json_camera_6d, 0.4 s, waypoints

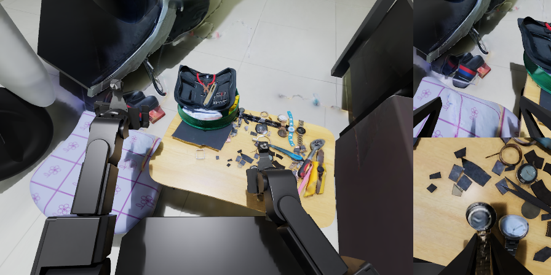R 163 132 589, 1 17 99, 100 -4 0, 16. L -251 -93 593, -10 -45 89, 99 6 14, 99. Base. Camera 626, 0 -51 -86
{"right": {"position": [0.163, 0.132, 0.589], "rotation": [-0.037, -0.985, 0.169, 0.999, -0.038, 0.000], "gripper": 0.016}, "left": {"position": [-0.251, -0.093, 0.593], "rotation": [0.119, -0.893, -0.434, 0.988, 0.063, 0.142], "gripper": 0.099}, "base": [0.000, 0.000, 0.000]}

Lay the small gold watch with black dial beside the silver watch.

{"right": {"position": [0.150, 0.155, 0.589], "rotation": [-0.037, -0.985, 0.169, 0.999, -0.038, 0.000], "gripper": 0.000}, "left": {"position": [-0.250, -0.094, 0.593], "rotation": [0.121, -0.893, -0.434, 0.988, 0.065, 0.141], "gripper": 0.099}, "base": [0.000, 0.000, -0.001]}
